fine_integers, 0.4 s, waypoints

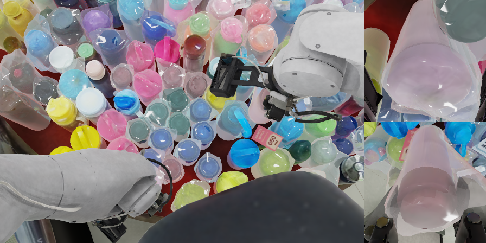R 319 -203 353, 0 0 -100, 81 -59 0, 55. L 256 100 135, 0 0 -100, 88 48 0, 105. Camera 194 21 1049, 20 -7 -98, -31 -95 0
31946,-20331,35274,-27961,-14243,-19,5480,25635,10006,13517,16049,26991,48,10511

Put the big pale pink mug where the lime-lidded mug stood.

31959,-20342,35280,-27967,-14242,-24,1412,25605,9967,13099,15957,27048,46,5265
